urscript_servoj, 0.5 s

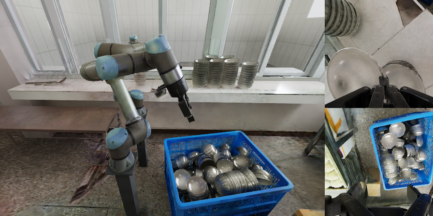R joints 44 -127 111 -95 -71 -40, 372 -343 288, 46 -1 -89, 3 100 0, 88. L joints 168 -107 108 -109 -98 -64, -6 730 217, 19 26 -95, -59 -74 -32, 3. Camera 269 -833 612, -3 86 -51, 100 3 0
servoj([0.7687, -2.2081, 1.9344, -1.6659, -1.2457, -0.6940]) # right
rq_move(0) # right
servoj([2.9385, -1.8609, 1.8824, -1.9026, -1.7103, -1.1091]) # left
rq_move(246) # left

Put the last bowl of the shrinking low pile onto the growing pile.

servoj([3.2224, -1.8288, 1.8526, -1.8182, -1.8383, -0.6203]) # left
rq_move(254) # left
